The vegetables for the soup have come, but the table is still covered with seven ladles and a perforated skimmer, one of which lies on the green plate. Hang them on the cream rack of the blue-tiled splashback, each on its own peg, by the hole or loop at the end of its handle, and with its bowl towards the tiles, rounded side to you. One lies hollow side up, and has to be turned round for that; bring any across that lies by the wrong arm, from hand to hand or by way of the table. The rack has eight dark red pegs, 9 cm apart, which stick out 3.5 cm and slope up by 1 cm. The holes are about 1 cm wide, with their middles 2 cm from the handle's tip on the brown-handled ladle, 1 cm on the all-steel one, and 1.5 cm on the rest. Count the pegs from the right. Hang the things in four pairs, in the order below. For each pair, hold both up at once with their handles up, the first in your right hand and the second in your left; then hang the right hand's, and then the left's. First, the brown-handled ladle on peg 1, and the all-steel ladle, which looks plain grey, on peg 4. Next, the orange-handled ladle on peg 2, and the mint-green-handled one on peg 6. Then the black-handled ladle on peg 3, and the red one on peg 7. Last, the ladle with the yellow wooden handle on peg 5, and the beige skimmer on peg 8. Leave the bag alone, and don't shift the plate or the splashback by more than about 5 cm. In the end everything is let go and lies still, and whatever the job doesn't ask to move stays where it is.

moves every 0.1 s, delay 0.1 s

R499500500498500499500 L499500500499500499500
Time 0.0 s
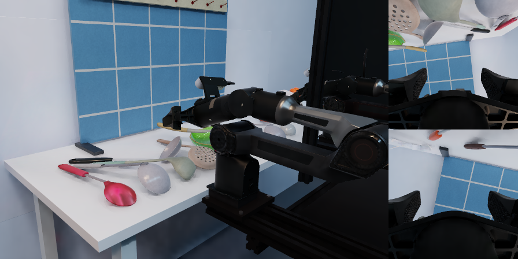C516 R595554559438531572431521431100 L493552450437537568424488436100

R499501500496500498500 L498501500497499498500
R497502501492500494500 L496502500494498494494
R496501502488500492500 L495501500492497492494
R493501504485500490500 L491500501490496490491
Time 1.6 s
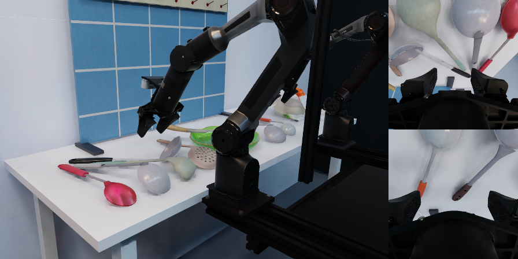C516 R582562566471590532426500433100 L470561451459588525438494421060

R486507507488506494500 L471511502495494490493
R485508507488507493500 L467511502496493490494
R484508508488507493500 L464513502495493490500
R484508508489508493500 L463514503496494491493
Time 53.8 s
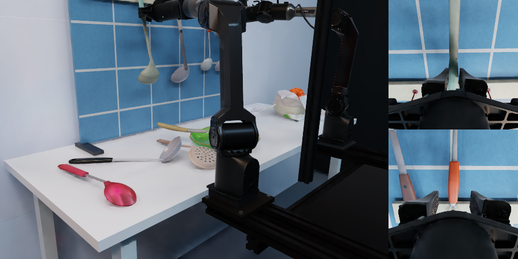C516 R524479601430508571429501429046 L455480543429506570430499429019

L500513505
L500513504
L500512504
L500511504
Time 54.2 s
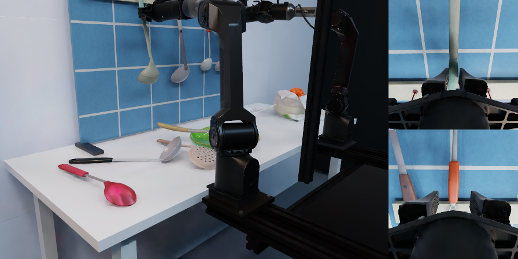C516 R524479601430508571429501429046 L455480543429506570430499429019

L499511503
L499510503
L499510503
L499509502
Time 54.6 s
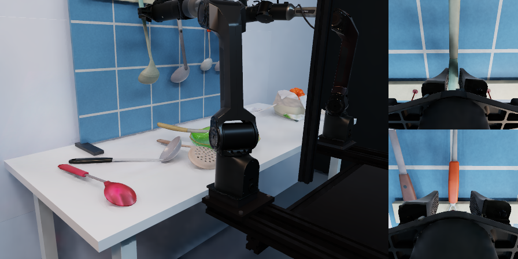C516 R524479601430508571429501429046 L455480543429506570429499429019

L498509502
L498508502
L499507502
L499508502
L499508502
L499507502
L499507502
L499507502
L499507502
L498507502
L499507502
L499499502500500500490
L499490502502500501490
L499492502502500501529
L499493502502500500529
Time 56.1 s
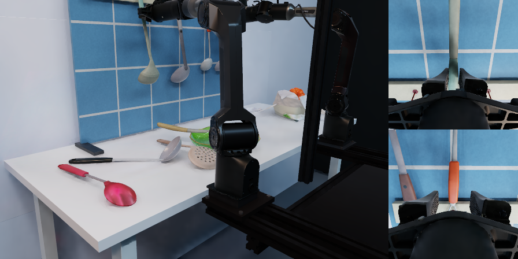C516 R524479601430508571429501429046 L455480543429506571429499429021

L499492501502500501522
L502476495505500502505
L504464492507500504500
L504461491508500504500
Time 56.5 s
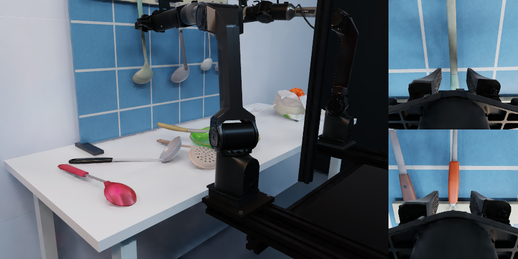C516 R524479601430508571429501429046 L454489546430512570429498429046

L503464491507500504500
L506468489506500503500
L509478490504500502500
L513489486
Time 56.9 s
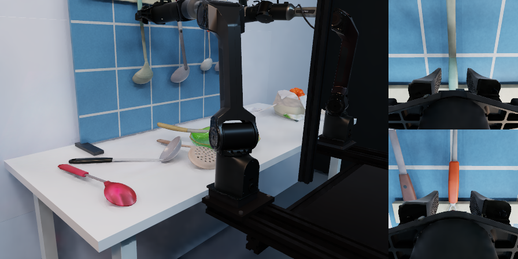C516 R524479601430508571429501429046 L455481544430506571429500429046

L515498482499499499500
L510512476496497495500
L503524471493494492500
L493535471491492490500
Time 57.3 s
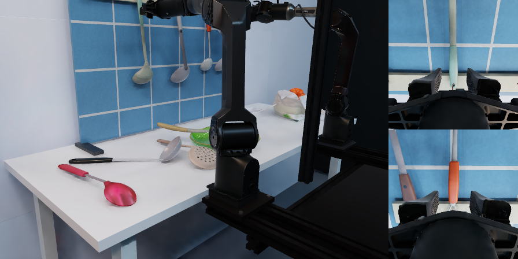C516 R524479601430508571429501429046 L460478538430507571429501430046

L487541473490491489500
L485542476490491489500
L483543475490490488500
L482544474490490487500
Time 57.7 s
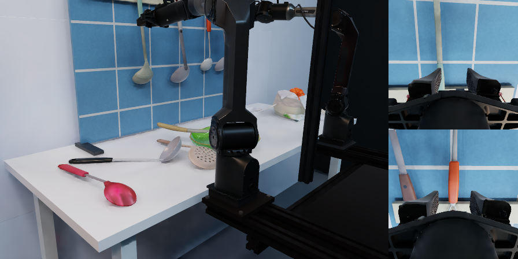C516 R524479601430508571429501429046 L457489530426520564435502424046

L483542475490490488500
L483543475490491487500
L484543476490491487500
L485542476491491487500
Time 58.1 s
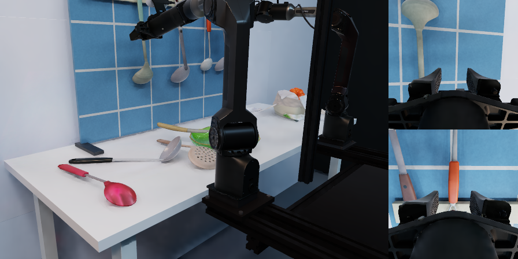C516 R524479601430508571429501429046 L452500523423536553444503417046

L485543476490491487500
L485546475490491486500
L486545477490491487500
L485548477490491486500
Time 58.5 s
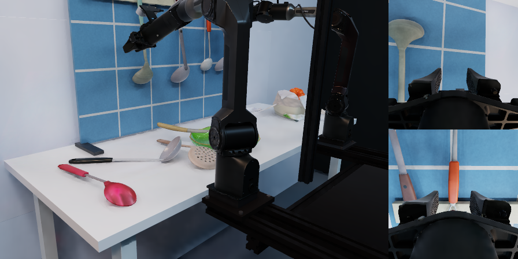C516 R524479601430508571429501429046 L448510515424549543452503412046

L485550477489491485500
L486547479490491486500
L487547478490491485500
L487547477491491485500
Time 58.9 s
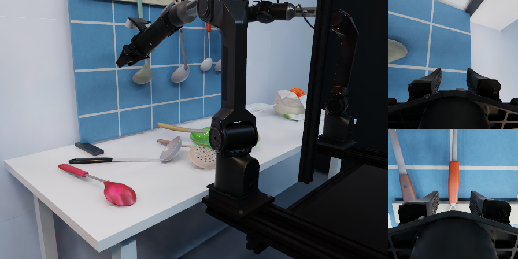C516 R524479601430508571429501429046 L443521508429562532461502408046

L488542479492492486500
L488542478493491485500
L488544478493491484500
L489539480494492485500
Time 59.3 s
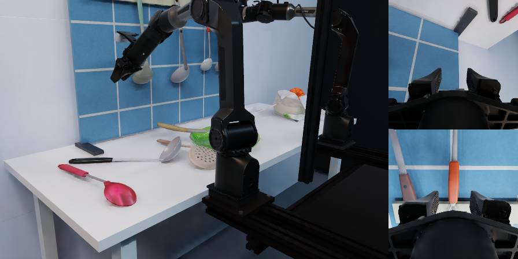C516 R524479601430508571429501429046 L439533501436574520470501405046

L488539480495492485500
L488540479495491484500
L489536481496492486500
L490538480496491484500
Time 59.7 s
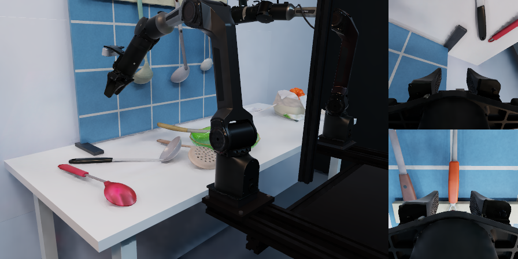C516 R524479601430508571429501429046 L435544495447584511480501402046

L489539479497491483500
L491535482497492485500
L491537480498492484500
L490539480499491483500
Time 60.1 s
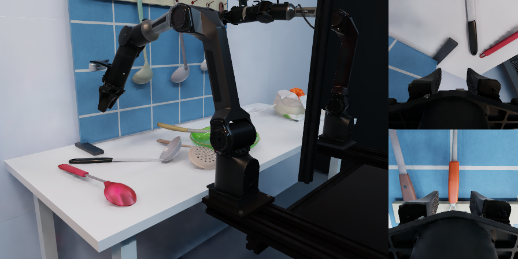C516 R524479601430508571429501429046 L431553489460591505489501401046

L492534482500493485500
L492535481500492484500
L493534482501492485500
L492533483501493485500
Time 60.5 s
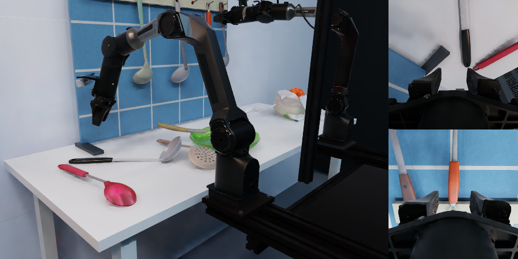C516 R524479601430508571429501429046 L427563483473596502499502400046

L496524488501495489500
L498521490501496491500
L498519492501496492500
L498519491501496491500
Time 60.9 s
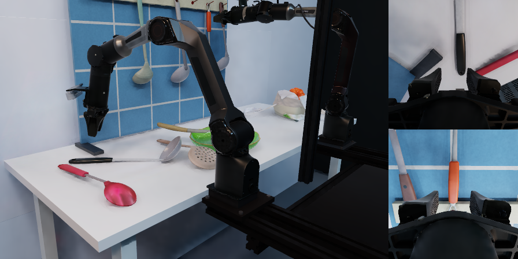C516 R524479601430508571429501429046 L425569479483599503505504400046

L498518491501497491500
L500516492501497492500
L501515494501498494500
L501514495500498494500
